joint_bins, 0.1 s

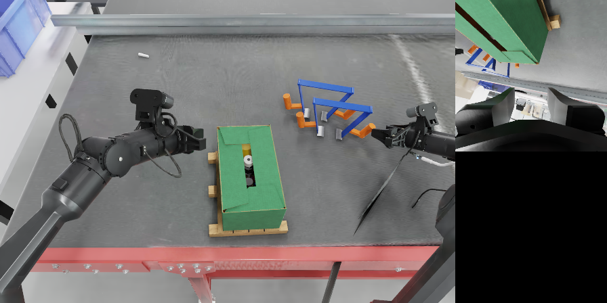R joints -44 126 -96 67 62 -88, 484 -509 79, 74 40 -54, -31 92 25, 42. L joints -28 93 -84 -18 33 3, 403 35 246, 61 -54 -58, 47 84 -28, 43. Camera 0 -9 746, 57 -5 -82, -10 -99 -1

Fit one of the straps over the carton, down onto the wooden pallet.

131 131 126 130 125 127 133 128 128 128 128 128 128 144
